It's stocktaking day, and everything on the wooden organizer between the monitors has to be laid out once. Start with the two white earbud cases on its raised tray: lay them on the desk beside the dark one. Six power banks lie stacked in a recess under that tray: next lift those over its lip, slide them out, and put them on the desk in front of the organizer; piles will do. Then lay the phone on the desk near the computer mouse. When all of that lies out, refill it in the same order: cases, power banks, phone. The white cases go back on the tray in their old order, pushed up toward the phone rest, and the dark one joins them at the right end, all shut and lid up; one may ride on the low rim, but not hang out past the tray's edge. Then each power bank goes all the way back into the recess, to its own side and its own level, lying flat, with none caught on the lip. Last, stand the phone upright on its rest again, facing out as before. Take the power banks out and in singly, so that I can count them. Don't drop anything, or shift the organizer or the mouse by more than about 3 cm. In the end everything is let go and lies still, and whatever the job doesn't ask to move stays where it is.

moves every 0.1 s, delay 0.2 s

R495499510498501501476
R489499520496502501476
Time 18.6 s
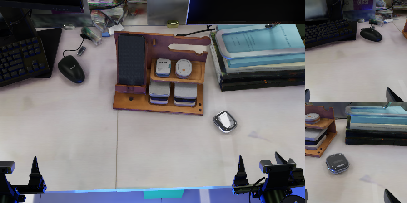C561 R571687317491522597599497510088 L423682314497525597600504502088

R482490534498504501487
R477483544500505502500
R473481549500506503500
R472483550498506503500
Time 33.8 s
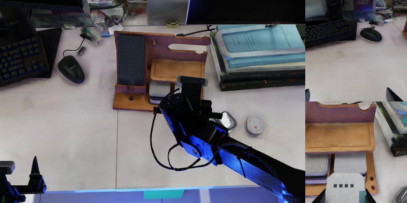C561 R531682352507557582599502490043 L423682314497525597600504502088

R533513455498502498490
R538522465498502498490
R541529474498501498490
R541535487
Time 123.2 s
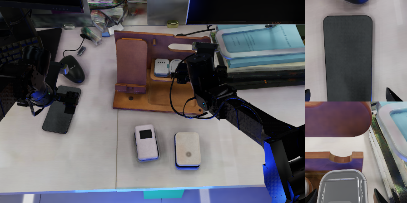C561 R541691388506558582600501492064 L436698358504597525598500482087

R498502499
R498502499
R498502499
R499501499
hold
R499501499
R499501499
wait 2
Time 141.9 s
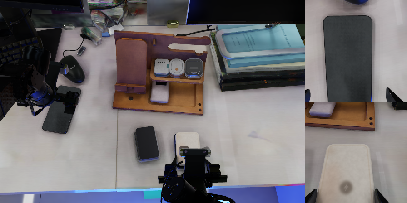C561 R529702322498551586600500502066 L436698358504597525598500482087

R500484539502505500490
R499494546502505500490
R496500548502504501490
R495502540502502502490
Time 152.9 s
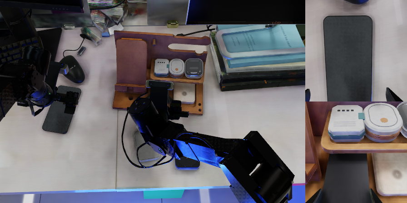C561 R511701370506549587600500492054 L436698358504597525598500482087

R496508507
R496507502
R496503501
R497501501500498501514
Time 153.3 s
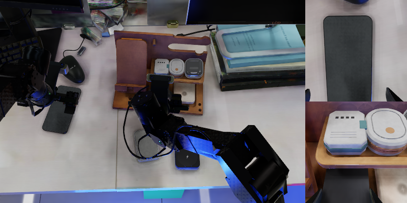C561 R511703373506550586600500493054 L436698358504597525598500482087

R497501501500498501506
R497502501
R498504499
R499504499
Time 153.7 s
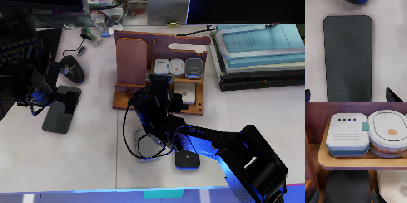C561 R510702374505549587600501494060 L436698358504597525598500482087

R499504499
R500504499
R501503499
R502502499499501500500
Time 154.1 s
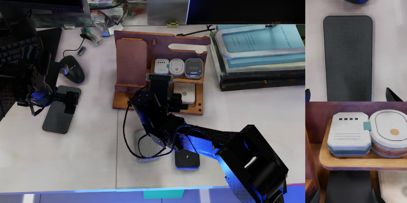C561 R510702374504549587600502495060 L436698358504597525598500482087

hold
hold
hold
hold
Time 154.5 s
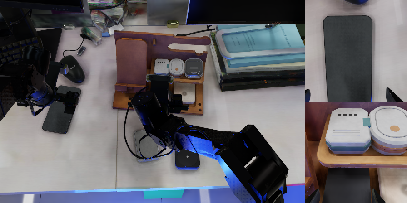C561 R510703374504550586600501495060 L436698358504597525598500482087

R501495491501502500500
R500492481
R501489472
R503489469
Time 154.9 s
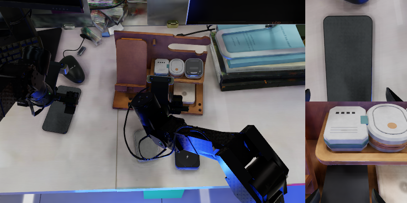C561 R511703370505550586600500494060 L436698358504597525598500482087

R510491461
R514492454501500500500
R516493451501499500500
R516494450501498500500
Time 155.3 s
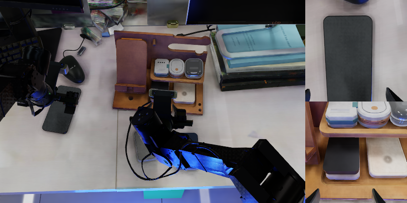C561 R514700355505550586600500494060 L436698358504597525598500482087

R515495450501498501500
R515497450501498501500
R517500449500499500522
R518503449500499500522
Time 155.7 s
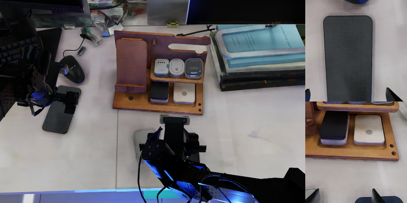C561 R520698336501550587600501499060 L436698358504597525598500482087

R518504451500500500512
R518506454500500499500
R516505465
R514504475
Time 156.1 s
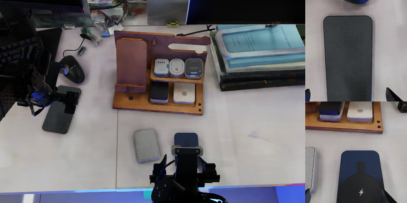C561 R526699316497551586600501502081 L436698358504597525598500482087

R509501488
R506500496
R504500500
R503500500
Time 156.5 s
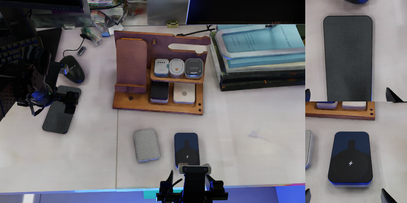C561 R528700310498551586600501501081 L436698358504597525598500482087

R503499500
R502500500
hold
hold
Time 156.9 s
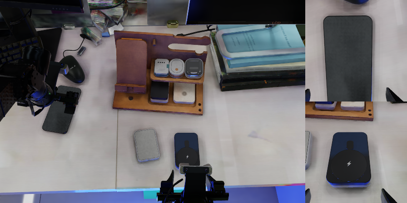C561 R529700311499550586600501501081 L436698358504597525598500482087

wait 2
R500507507500499500500
R499513514499498499500
R496514518499497500500
R493512518499497502500
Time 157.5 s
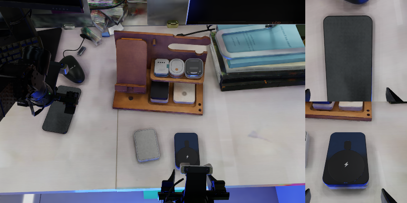C561 R530703313501550587600499500081 L436698358504597525598500482087

R494508516499497502500
R494505514499497502500
R495503508
R496502504
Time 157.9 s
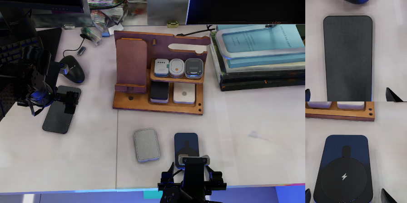C561 R530706319499550586600500501081 L436698358504597525598500482087

R497502502499498501465
R497502501499499501465
R497501500499499501479
R497501500499499501480
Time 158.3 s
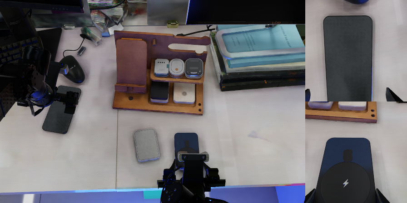C561 R529706320498550587600500502067 L436698358504597525598500482087

R497501500499499501480
R497501500499499501480
R498493505
R499484511500500501490
R499484525501503501490
R501487537503506500490
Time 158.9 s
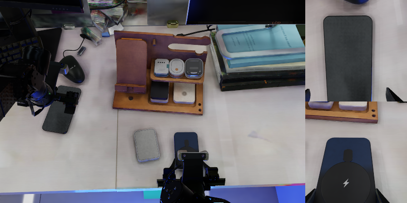C561 R529705321497552585600500503067 L436698358504597525598500482087

R500490545503506500490
R498490549504505501490
R496489542504504502490
R497489533504503502490
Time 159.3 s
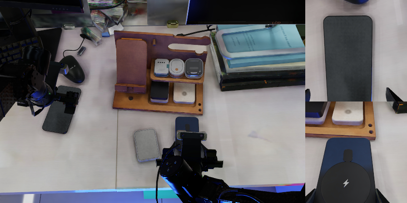C561 R529704337504552585600499495067 L436698358504597525598500482087

R497491519503501502490
R498492509503501502490
R498492504503501502490
R498492504504501502490
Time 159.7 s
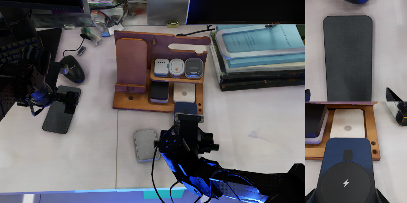C561 R528703344505552585600499494067 L436698358504597525598500482087

R499492504504501501490
R499492504504501501490
R500493503503501501490
R501495502
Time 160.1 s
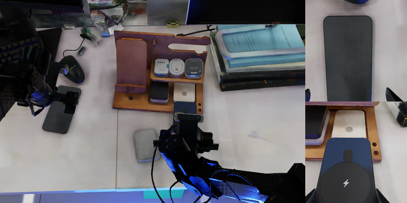C561 R528703344505551586600500494067 L436698358504597525598500482087

R501496502
R500496502
R500497501
hold
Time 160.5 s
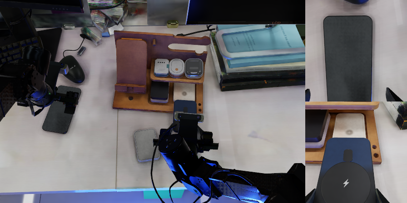C561 R528702345505550586600501493067 L436698358504597525598500482087

hold
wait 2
R500502510
R500503521499499499490
R501504531
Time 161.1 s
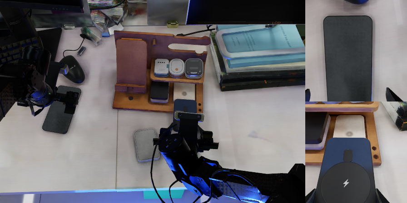C561 R528701346506549587600501493067 L436698358504597525598500482087

R500504534
R499503535499497501490
R499502534499497501490
R499502530
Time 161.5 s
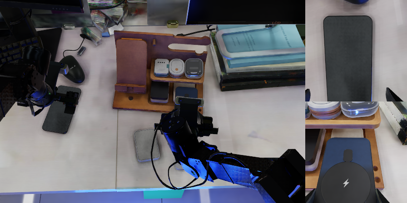C561 R529701359507550587600500492067 L436698358504597525598500482087

R499502526
R498503521
R498504516
R497508508
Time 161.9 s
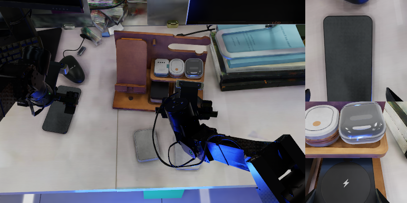C561 R530701370507549587600500492067 L436698358504597525598500482087

R497511503
R496509501
R496504501
R496502501501498502514
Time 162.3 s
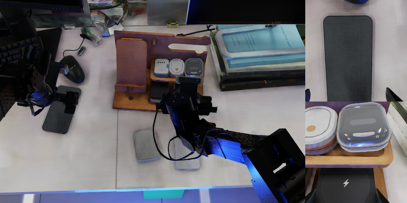C561 R530703372507550586600499493067 L436698358504597525598500482087

R497502501500498502507
R497504500
R498508497497498500500
R498508497497498500500
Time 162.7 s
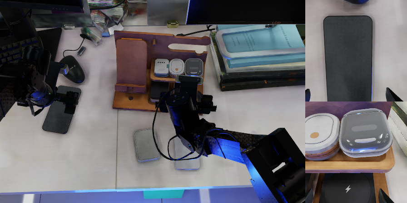C561 R530701373506548588600501493074 L436698358504597525598500482087

R498507497
R499505498
R501503498
R502502498500501500500
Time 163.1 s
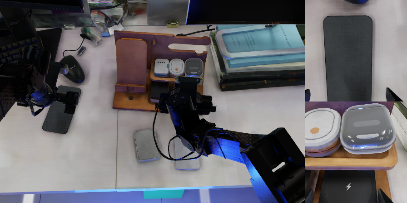C561 R529703372504550587600501494074 L436698358504597525598500482087

R502500499
R502498501
R501498501
R501498501
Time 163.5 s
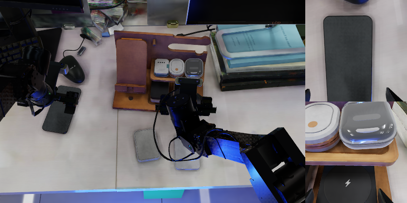C561 R530704372505550586600501494074 L436698358504597525598500482087

R501498501
R501498501
hold
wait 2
R499495490
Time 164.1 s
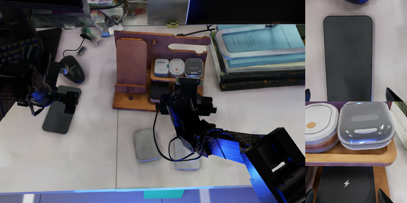C561 R530703372505550587600501494074 L436698358504597525598500482087

R499492480500501500500
R493491470
R490494466500499500500
R482497457499495500500
R477497451499494500500
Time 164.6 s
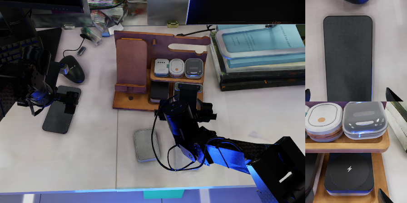C561 R528700362505549587600501494074 L436698358504597525598500482087

R473499448499493500500
R473502448499492499500
R474505448499492499500
R473506448499492499500
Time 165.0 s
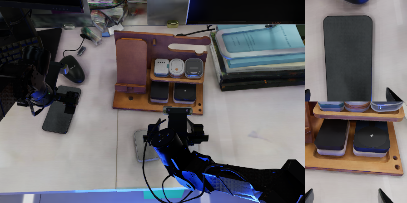C561 R517699343495549587600502505074 L436698358504597525598500482087

R475508450499494499500
R478510452500495499500
R485509463500496499500
R491509474500497499500
